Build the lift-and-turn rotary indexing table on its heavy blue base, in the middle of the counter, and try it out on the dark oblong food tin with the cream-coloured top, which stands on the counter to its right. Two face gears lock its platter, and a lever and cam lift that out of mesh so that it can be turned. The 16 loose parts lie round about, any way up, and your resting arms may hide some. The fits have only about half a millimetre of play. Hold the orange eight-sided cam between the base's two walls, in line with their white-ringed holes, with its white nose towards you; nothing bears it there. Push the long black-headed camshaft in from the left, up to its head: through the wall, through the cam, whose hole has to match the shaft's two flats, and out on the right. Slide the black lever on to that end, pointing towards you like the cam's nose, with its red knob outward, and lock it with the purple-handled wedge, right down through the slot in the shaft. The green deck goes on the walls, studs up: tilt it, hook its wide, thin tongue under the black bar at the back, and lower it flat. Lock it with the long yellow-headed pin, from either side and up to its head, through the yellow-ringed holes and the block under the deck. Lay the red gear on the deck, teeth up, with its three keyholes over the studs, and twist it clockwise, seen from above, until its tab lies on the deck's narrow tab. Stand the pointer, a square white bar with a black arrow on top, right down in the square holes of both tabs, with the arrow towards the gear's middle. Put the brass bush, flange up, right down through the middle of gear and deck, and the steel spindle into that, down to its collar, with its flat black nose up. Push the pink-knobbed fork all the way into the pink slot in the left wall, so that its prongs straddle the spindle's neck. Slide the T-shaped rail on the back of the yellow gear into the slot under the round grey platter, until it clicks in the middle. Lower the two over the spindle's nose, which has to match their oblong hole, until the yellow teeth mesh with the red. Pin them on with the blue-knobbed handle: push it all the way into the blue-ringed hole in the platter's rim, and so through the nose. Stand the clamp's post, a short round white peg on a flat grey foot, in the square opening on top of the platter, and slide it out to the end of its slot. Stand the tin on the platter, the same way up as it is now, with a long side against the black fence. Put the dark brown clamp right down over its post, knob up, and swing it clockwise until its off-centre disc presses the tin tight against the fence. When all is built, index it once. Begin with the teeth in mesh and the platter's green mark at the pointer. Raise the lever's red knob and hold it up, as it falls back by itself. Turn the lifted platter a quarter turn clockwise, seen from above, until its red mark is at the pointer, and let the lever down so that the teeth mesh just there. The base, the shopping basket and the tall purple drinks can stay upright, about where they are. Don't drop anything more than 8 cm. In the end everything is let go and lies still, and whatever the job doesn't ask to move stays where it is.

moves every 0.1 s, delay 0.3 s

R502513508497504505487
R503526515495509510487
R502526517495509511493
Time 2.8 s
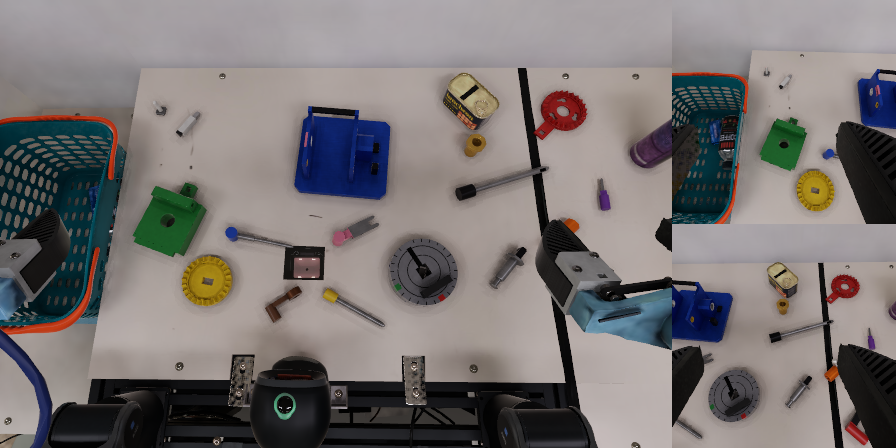C573 R564588279498563578600503501094 L419588278499564577600499501094

R503529521494510512483
R507531523494512514484
R505524518496509511491
R505526519496510512483
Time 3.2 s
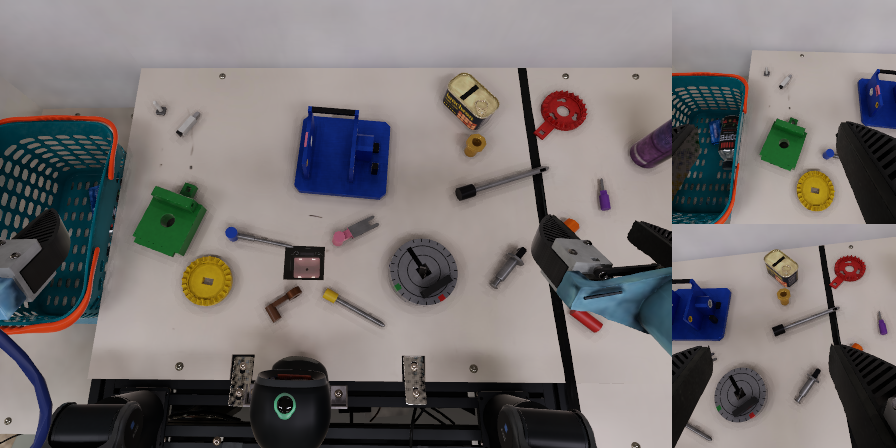C573 R565596282497567574599511493078 L419588278499564577600499501094

R505528521495511514484
R505522518496510511491
R505525519495510512484
R506529521495512513484
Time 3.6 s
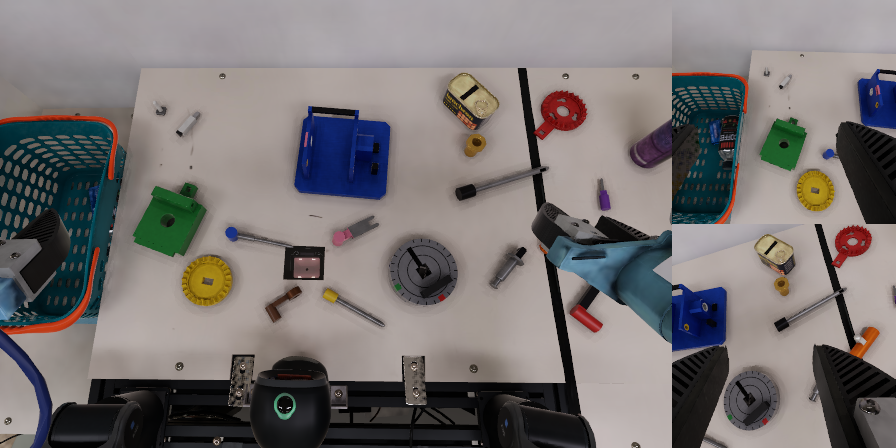C573 R567605287496572570595523481055 L419588278499564577600499501094

R505523517496510511491
R505526518495511512484
R506530520494512514485
R505523517496510510491
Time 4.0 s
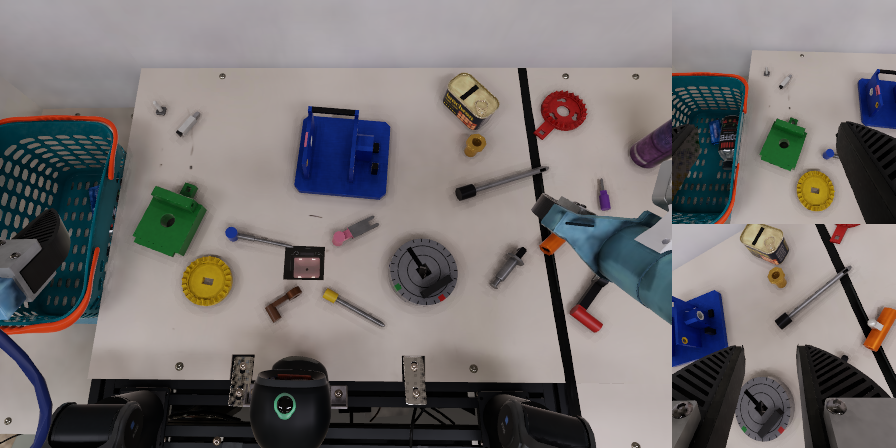C573 R569615292494576565589534469035 L419588278499564577600499501094

R506526518495511511500
R507530520494513513500
R506523517496511510500
R506526518495512511500
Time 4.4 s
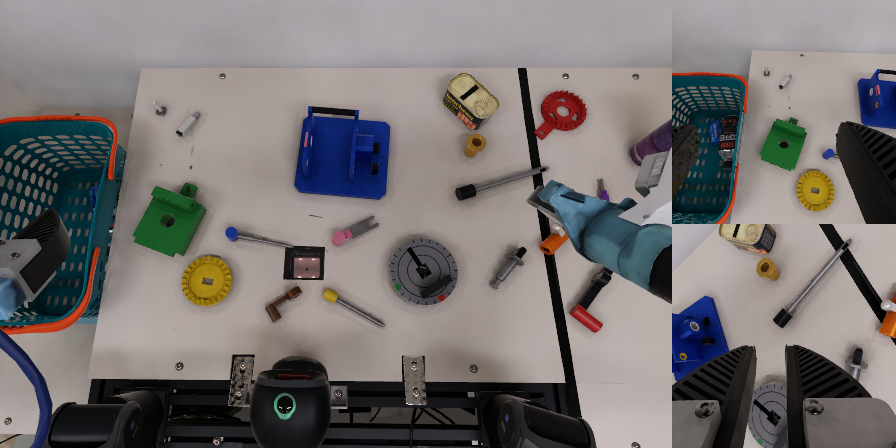C573 R570624297491579560579542456020 L419588278499564577600499501094

R506530519494513512500
R506525516495511510500
R506528517495512510500
R507531519495514511500
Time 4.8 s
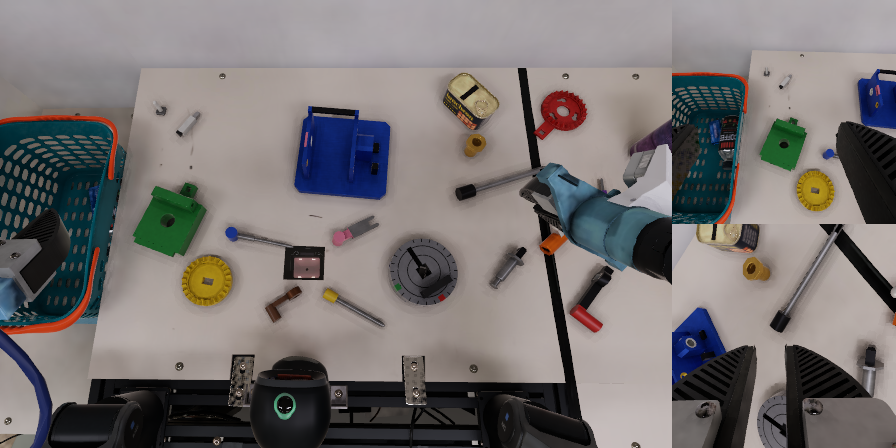C573 R571633302488582556568548444019 L419588278499564577600499501094

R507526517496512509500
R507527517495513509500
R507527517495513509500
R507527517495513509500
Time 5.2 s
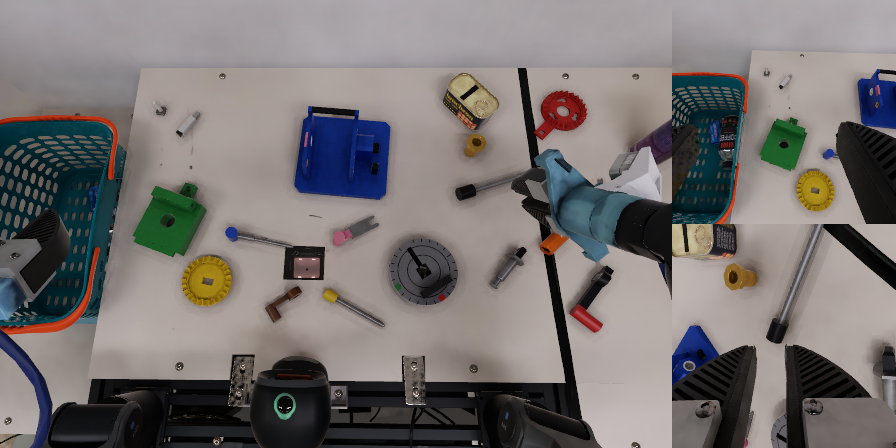C573 R573643307485584552554551433019 L419588278499564577600499501094

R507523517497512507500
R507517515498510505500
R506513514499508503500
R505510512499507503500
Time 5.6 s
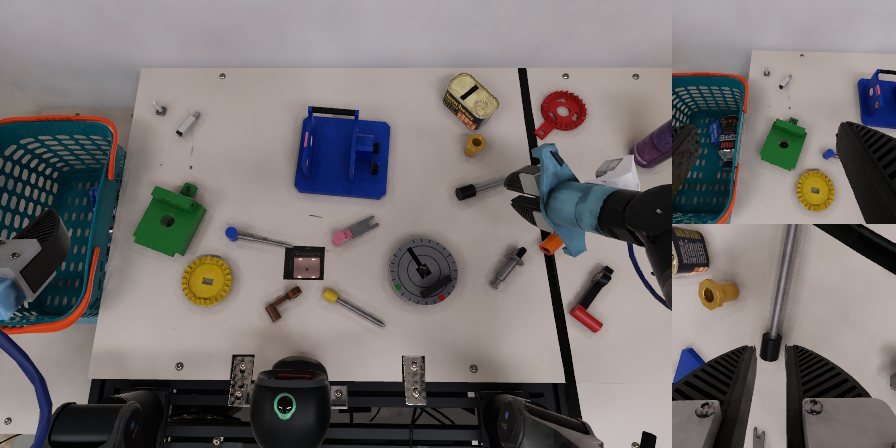C573 R574653310483586548540550423019 L419588278499564577600499501094

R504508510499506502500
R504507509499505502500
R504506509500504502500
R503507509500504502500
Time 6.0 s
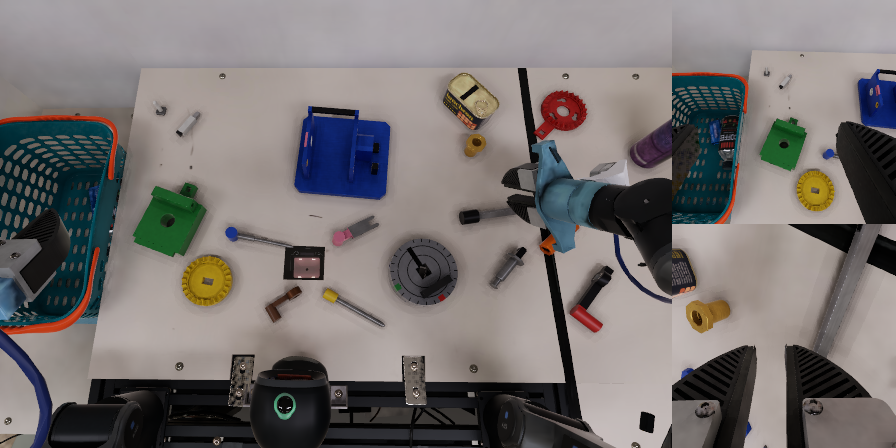C573 R575658313483587547531549419019 L419588278499564577600499501094

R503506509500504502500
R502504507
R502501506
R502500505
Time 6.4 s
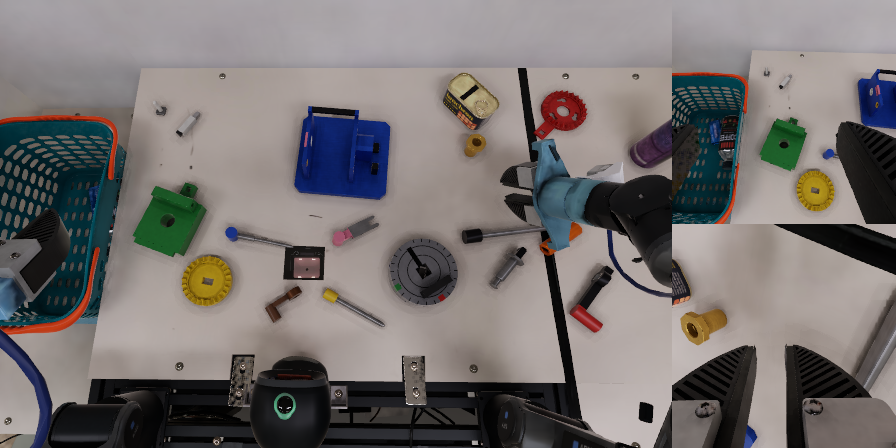C573 R575661314483587546526549417019 L419588278499564577600499501094

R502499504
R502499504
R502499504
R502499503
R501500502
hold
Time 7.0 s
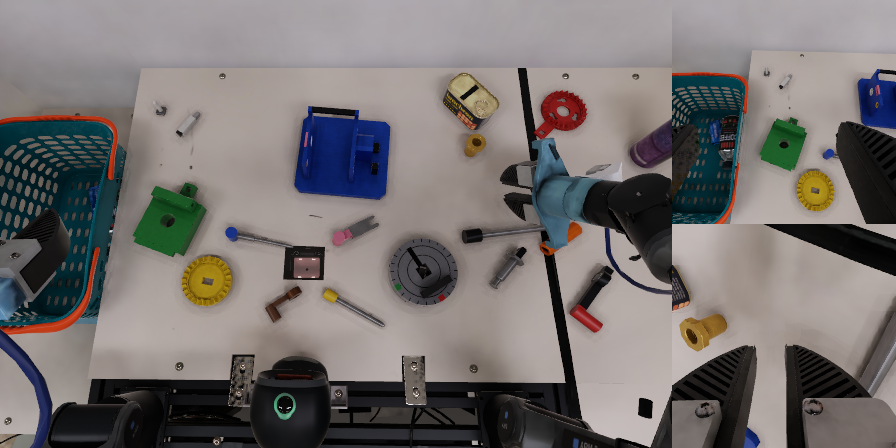C573 R576661315483587546524549416019 L419588278499564577600499501094

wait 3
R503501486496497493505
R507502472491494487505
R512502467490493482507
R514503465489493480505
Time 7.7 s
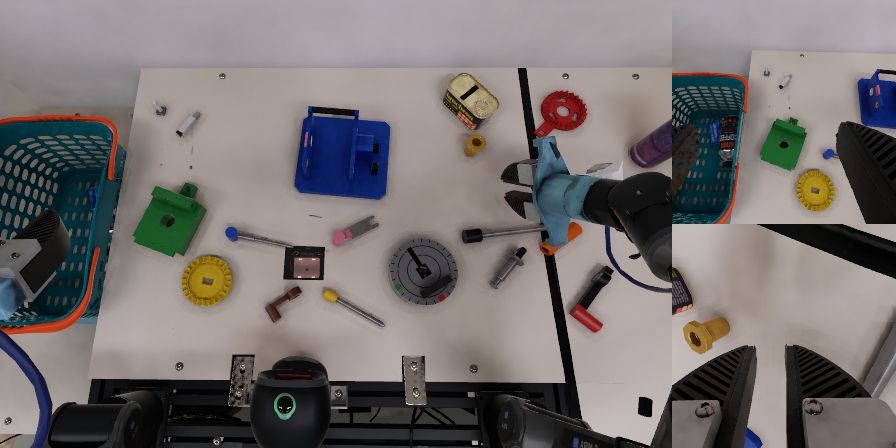C573 R576661315484587546524549416020 L419588278499564577600499501094

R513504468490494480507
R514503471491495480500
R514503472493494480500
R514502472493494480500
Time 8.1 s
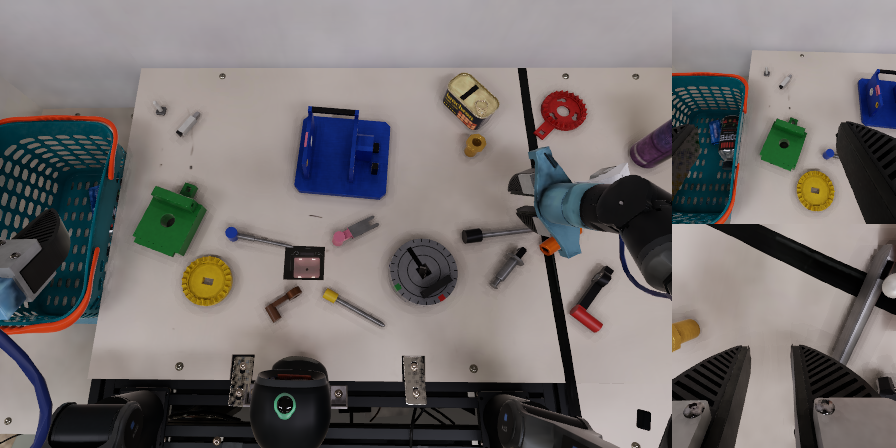C573 R580661308498592539537537414029 L419588278499564577600499501094

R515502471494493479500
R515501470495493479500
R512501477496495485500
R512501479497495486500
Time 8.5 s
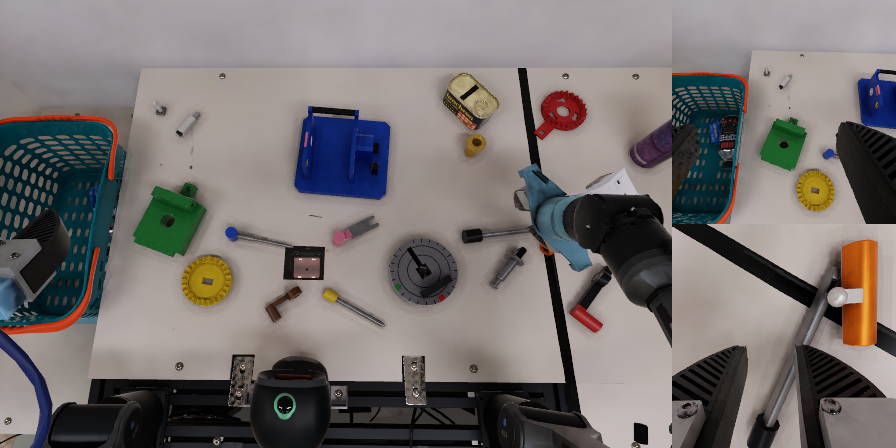C573 R583660302516593533549522415032 L419588278499564577600499501094

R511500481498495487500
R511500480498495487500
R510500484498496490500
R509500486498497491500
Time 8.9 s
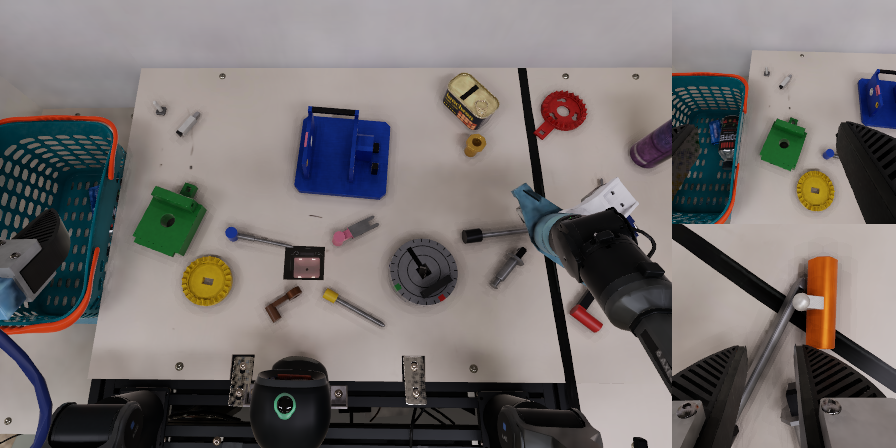C573 R586660296529590533557511419032 L419588278499564577600499501094

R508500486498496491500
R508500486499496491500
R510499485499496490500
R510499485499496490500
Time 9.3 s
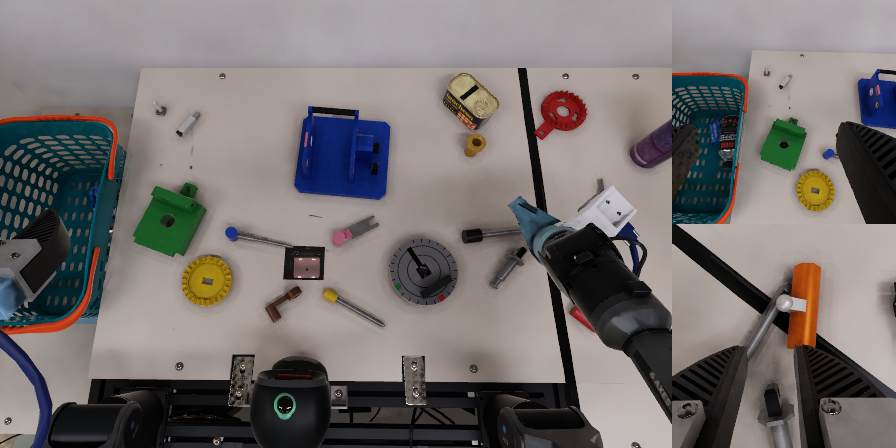C573 R588659293535587535562506422032 L419588278499564577600499501094

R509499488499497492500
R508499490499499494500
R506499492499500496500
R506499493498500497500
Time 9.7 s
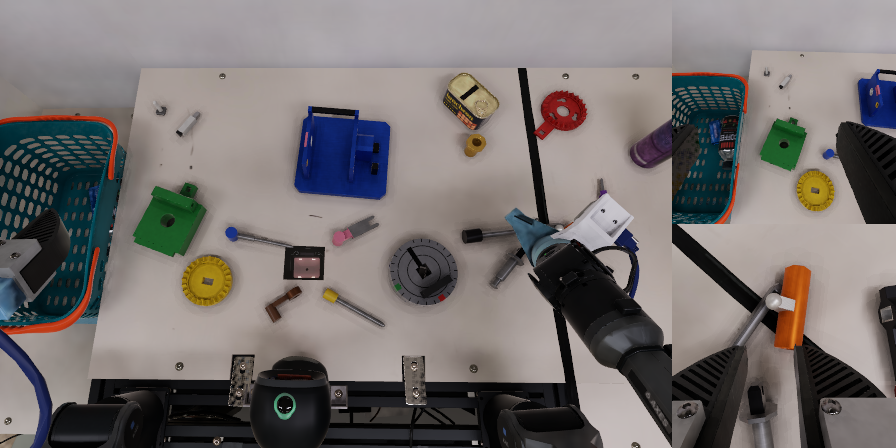C573 R589659291540584537566502425032 L419588278499564577600499501094

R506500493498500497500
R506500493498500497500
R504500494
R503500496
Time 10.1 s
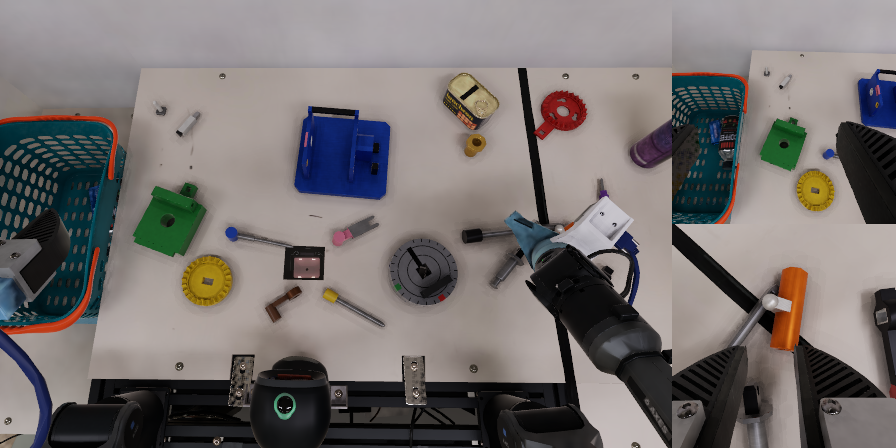C573 R589659290541583538566501425032 L419588278499564577600499501094

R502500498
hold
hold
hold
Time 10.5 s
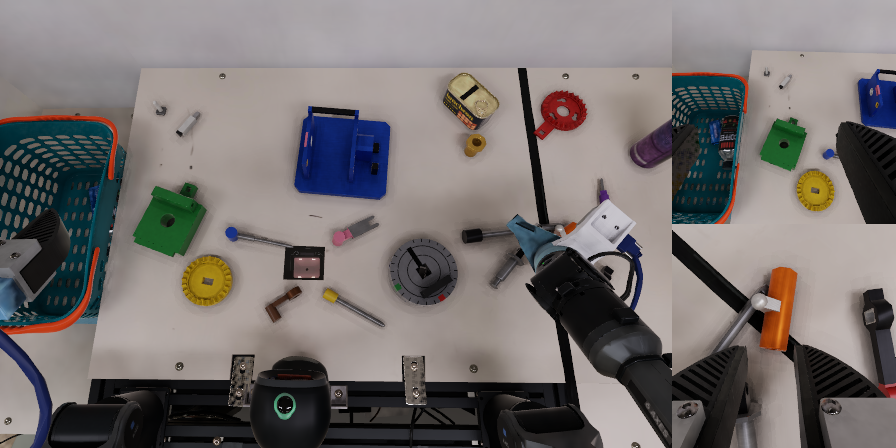C573 R590659289543582537566499425032 L419588278499564577600499501094

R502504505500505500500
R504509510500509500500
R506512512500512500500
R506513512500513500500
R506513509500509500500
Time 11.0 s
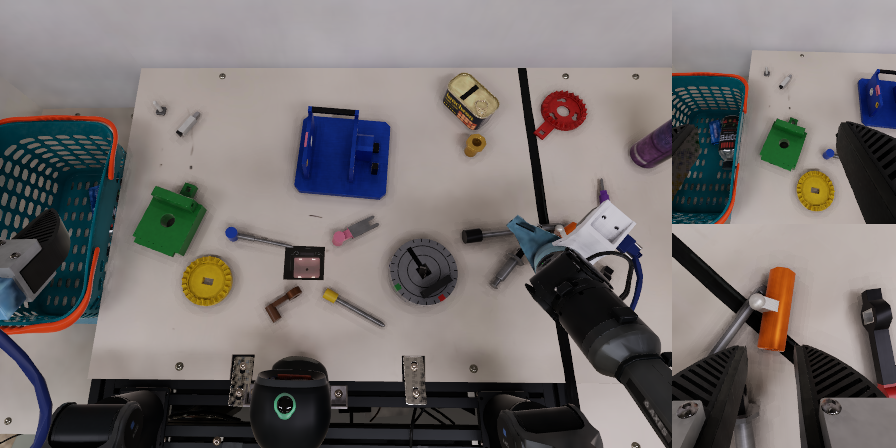C573 R591660289544582535565498424032 L419588278499564577600499501094

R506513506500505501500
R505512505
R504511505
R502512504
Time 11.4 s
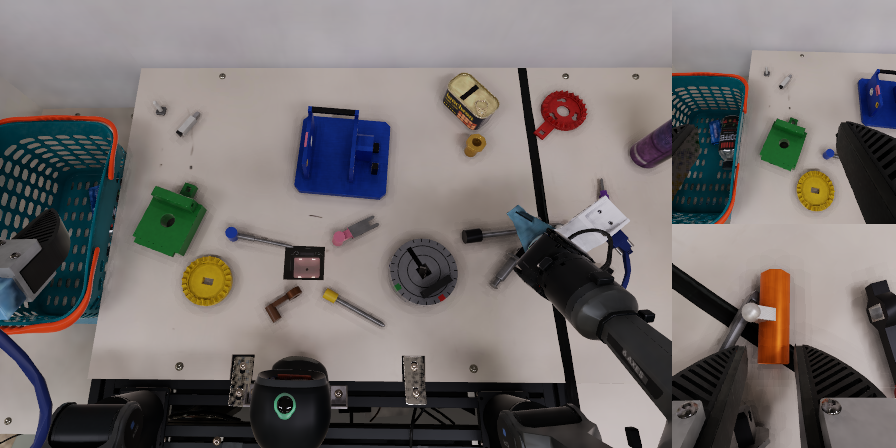C573 R593664291548583529555497417032 L419588278499564577600499501094

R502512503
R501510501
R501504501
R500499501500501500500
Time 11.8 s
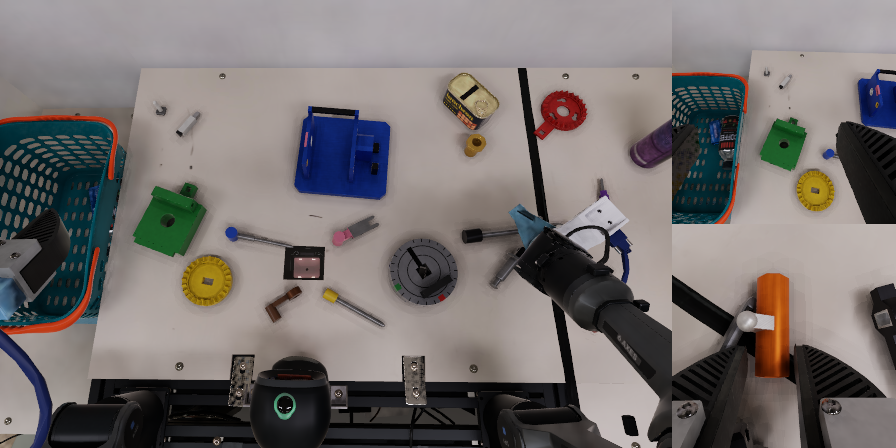C573 R594666292549582529555497416032 L419588278499564577600499501094

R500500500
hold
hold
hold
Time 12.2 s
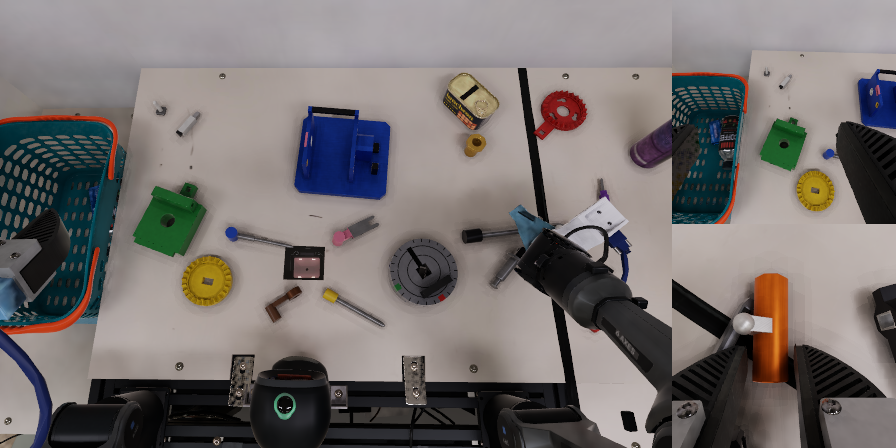C573 R595667292549582529555498416032 L419588278499564577600499501094

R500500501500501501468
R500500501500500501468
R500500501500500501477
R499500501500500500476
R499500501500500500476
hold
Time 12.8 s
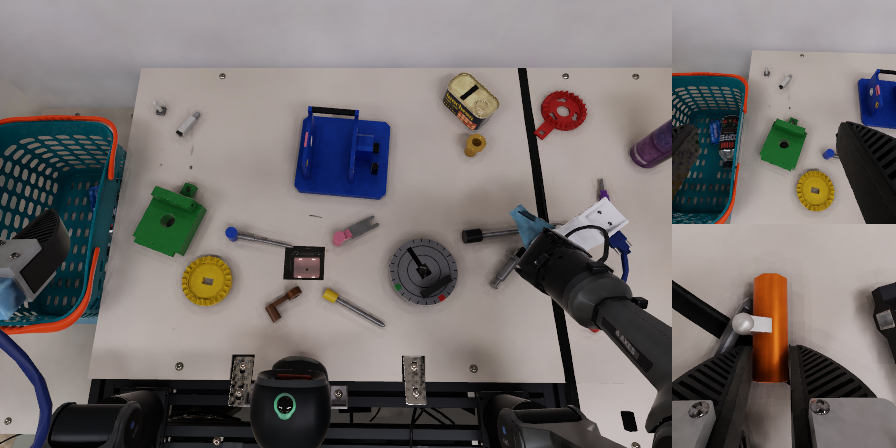C573 R595667292549582529554498416024 L419588278499564577600499501094

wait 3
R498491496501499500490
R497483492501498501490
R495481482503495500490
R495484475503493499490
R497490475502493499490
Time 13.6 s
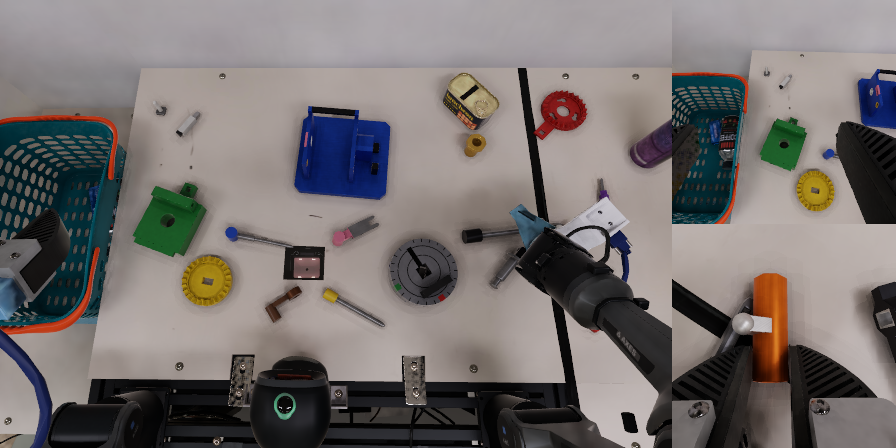C573 R595666292548583530554499416024 L419588278499564577600499501094

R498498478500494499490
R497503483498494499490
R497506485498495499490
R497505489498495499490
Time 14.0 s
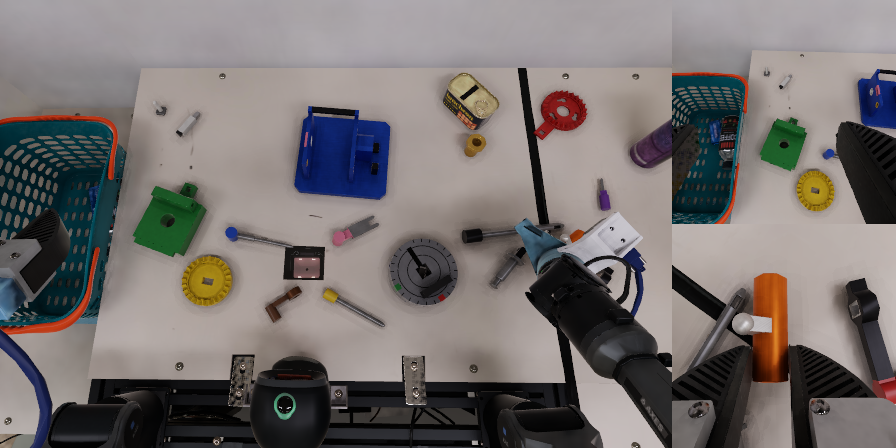C573 R593661286546581535559502419024 L419588278499564577600499501094

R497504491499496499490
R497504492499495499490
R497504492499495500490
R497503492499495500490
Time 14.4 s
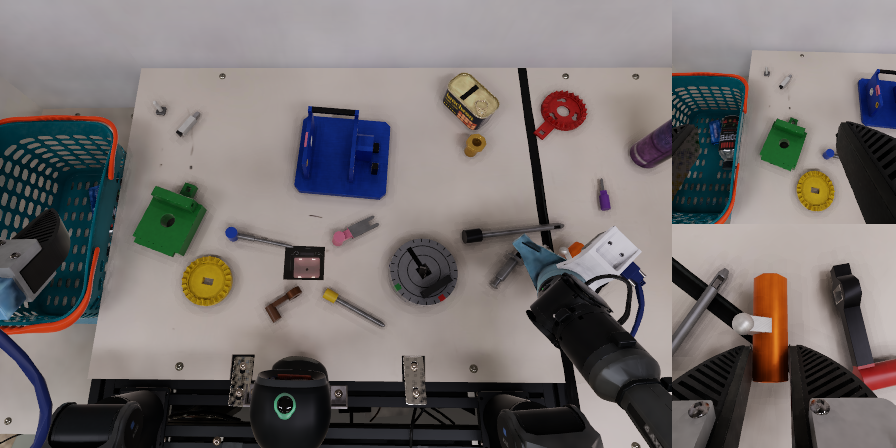C573 R593663281546582535561499421024 L419588278499564577600499501094

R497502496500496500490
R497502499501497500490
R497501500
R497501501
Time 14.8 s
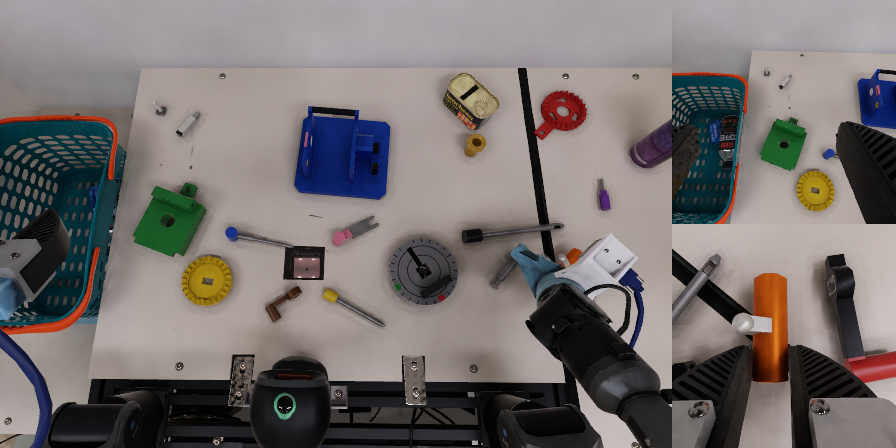C573 R593663278545582534564497423024 L419588278499564577600499501094

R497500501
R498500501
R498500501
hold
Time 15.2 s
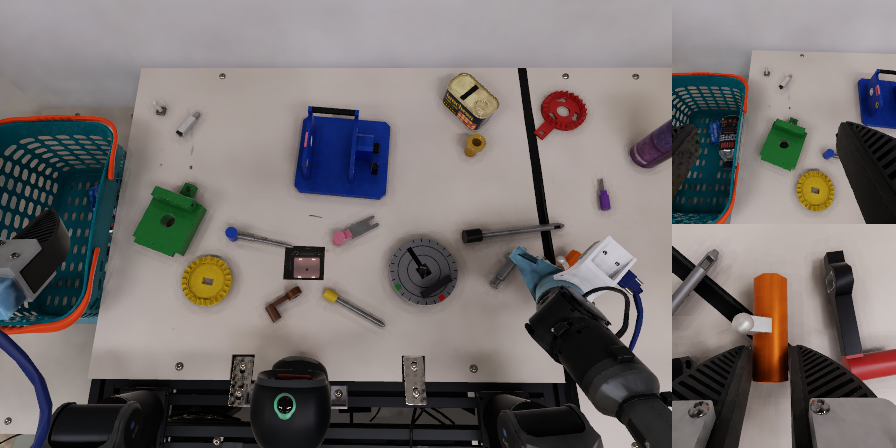C573 R592664278545582535564497424024 L419588278499564577600499501094

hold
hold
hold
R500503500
